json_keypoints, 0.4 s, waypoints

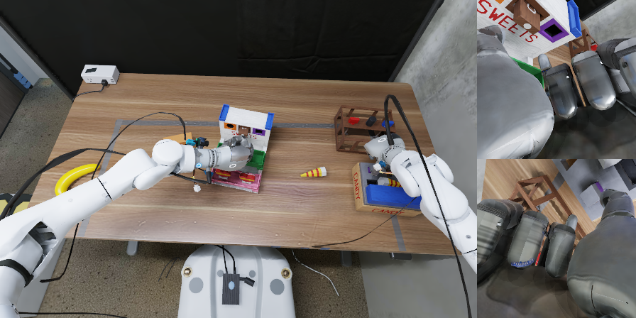R 526 -441 113, -5 -50 -87, -99 10 0, 38, tips -65 -141 230, -63 -190 231, -28 -145 132, -7 -147 129, 13 -153 122. L 597 -4 129, 94 -21 -26, -22 -98 0, 51, tips -72 138 220, -73 200 220, -33 152 123, -12 153 120, 8 159 113. Camera 157 1 848, 46 0 -89, 1 -100 0
{"right": {"points": [532.8, -381.4, 216.9, 555.2, -443.8, 112.8, 497.4, -437.8, 113.0], "thumb": [-64.8, -140.9, 230.4], "index": [-62.8, -189.9, 231.2], "middle": [-28.2, -145.2, 131.7], "ring": [-7.2, -146.8, 129.1], "little": [12.6, -152.9, 122.1]}, "left": {"points": [484.0, 21.4, 159.5, 589.5, -38.5, 128.9, 604.9, 30.9, 128.6], "thumb": [-71.9, 137.7, 219.5], "index": [-72.8, 200.2, 220.2], "middle": [-32.6, 151.8, 122.5], "ring": [-11.6, 153.2, 120.2], "little": [8.3, 159.5, 113.2]}}

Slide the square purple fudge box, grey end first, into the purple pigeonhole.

{"right": {"points": [530.4, -390.7, 190.9, 554.0, -453.1, 87.2, 497.0, -448.6, 87.2], "thumb": [-65.3, -140.1, 230.6]}, "left": {"points": [442.1, 21.1, 151.9, 539.2, -57.7, 140.7, 566.2, 10.4, 136.8], "index": [-72.7, 200.0, 220.2]}}
